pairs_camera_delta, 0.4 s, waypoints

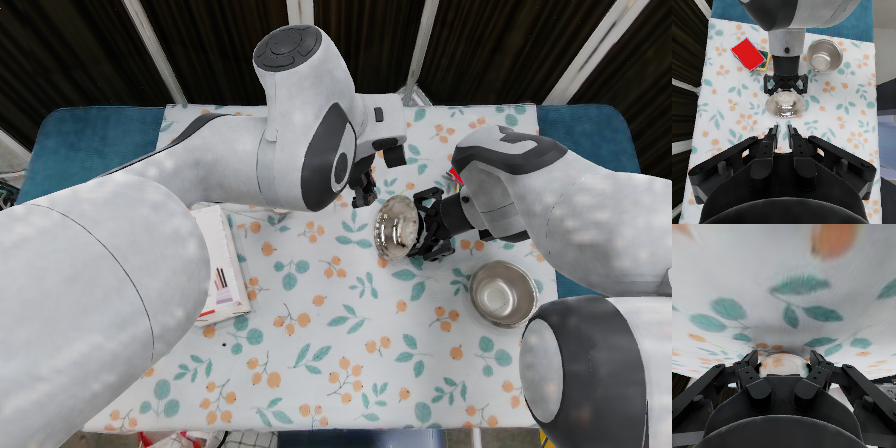R 148 20 883, -68 32 66, 8 93 -37, 81. L 53 -60 692, 30 33 89, 8 92 -37, 16. Camera 843, 1 -37 -93

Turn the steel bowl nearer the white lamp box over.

R: position x=+10 y=+4 z=-7 rotation rx=+1.2 ry=+15.3 rz=-5.1 | L: position x=-90 y=+13 z=-26 rotation rx=-0.6 ry=-4.9 rz=+2.6 grip=+1
